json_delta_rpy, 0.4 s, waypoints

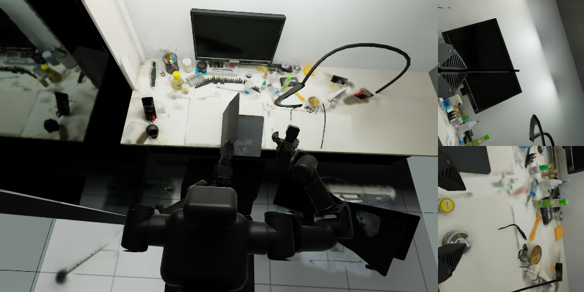R 498 -362 118, 72 -20 -67, -26 -96 0, 77. L 430 -70 148, 94 -15 32, -2 -93 -36, 2. Camera -2 -25 1170, 37 1 -93, 5 -100 2

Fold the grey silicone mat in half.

{"right": {"position": {"x": -0.2, "y": -0.1, "z": 0.0}, "grip": 0.72}, "left": {"position": {"x": 12.7, "y": -35.5, "z": -14.3}, "rotation": {"roll": 17.5, "pitch": -0.6, "yaw": 0.3}, "grip": 0.00}}
